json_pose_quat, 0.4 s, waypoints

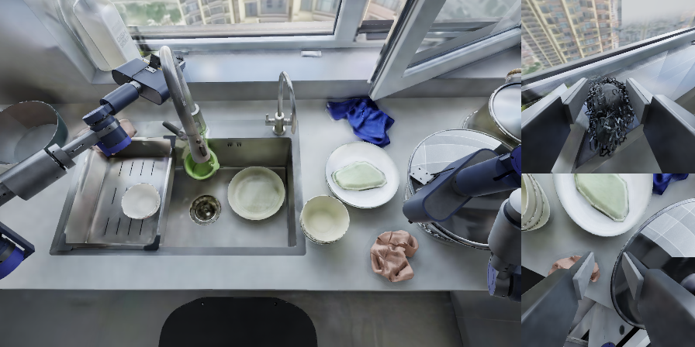R 441 -443 365, 21 -4 -98, 61 -78 16, 33. L 893 171 340, 87 -40 -30, -45 -88 -13, 45. Camera 227 -117 965, 42 3 -91, 1 -100 -3
{"right": {"position": [0.441, -0.443, 0.365], "rotation": [0.053, 0.937, 0.331, 0.093], "gripper": 0.033}, "left": {"position": [0.893, 0.171, 0.340], "rotation": [0.087, 0.775, -0.226, 0.583], "gripper": 0.045}}

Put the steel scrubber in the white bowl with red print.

{"right": {"gripper": 0.034}, "left": {"position": [0.841, 0.205, 0.358], "rotation": [0.082, 0.781, -0.234, 0.573], "gripper": 0.040}}
